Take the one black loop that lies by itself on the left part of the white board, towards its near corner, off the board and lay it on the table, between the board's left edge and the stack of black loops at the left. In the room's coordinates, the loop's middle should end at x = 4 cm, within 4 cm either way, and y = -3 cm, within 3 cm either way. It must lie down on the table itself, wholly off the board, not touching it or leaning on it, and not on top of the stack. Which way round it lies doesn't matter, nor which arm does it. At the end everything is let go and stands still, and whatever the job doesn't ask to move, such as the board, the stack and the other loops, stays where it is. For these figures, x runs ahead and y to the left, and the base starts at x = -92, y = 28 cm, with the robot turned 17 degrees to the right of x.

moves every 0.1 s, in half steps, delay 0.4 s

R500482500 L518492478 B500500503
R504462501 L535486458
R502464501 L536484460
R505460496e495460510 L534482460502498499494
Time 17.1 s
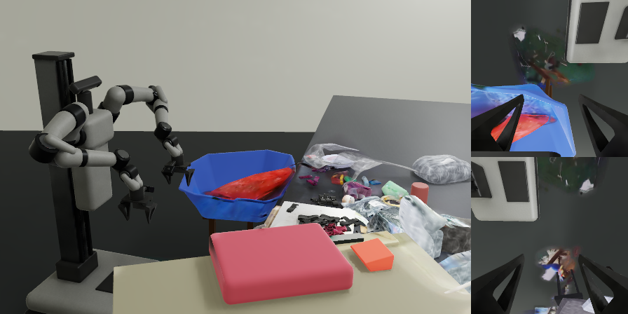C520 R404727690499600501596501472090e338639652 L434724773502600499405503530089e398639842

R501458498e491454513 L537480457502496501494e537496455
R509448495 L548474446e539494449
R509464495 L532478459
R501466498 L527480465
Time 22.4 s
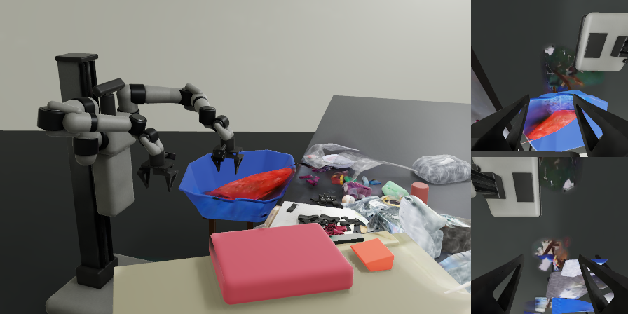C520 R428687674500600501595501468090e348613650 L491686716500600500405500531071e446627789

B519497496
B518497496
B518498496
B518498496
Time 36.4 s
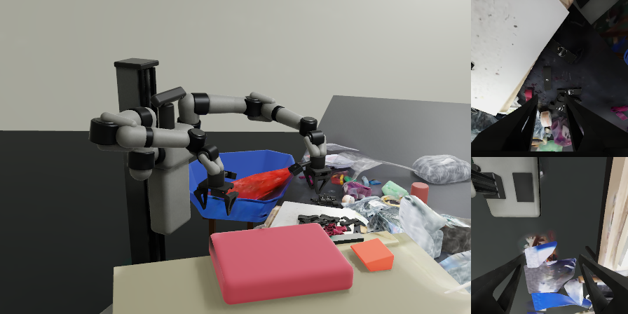C520 R483687629500600501590501456090e400613616 L573691682499600501462498593042e514627750

hold
hold
hold
hold
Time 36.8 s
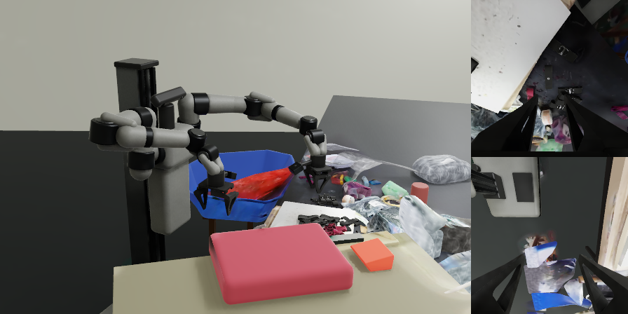C520 R483687629500600501590501456090e400613616 L573690682500600500462500592042e514626750

hold
hold
hold
hold
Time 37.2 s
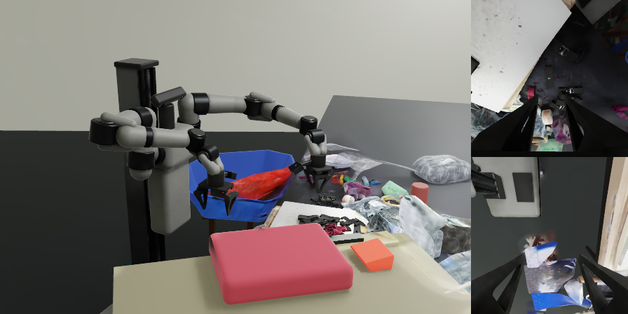C520 R483687629500600501590501456090e400613616 L573690682500600500462500592042e514626750

hold
hold
hold
hold
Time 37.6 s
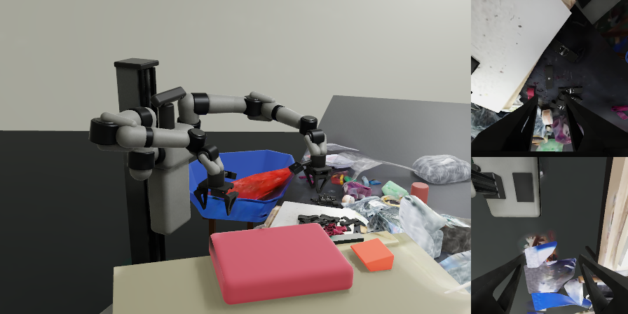C520 R483687629500600501590501456090e400613616 L573690682500600500462500592042e514626750

hold
hold
hold
hold
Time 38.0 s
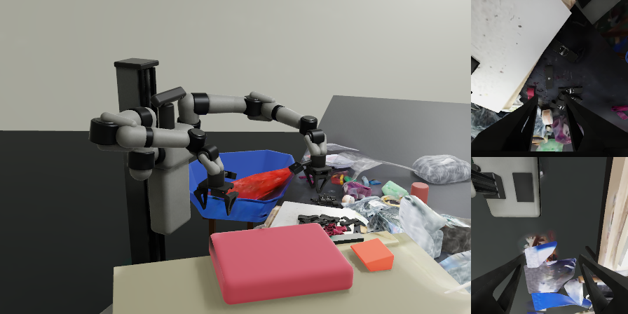C520 R483687629500600501590501456090e400613616 L573690682500600500462500593042e514626750

done
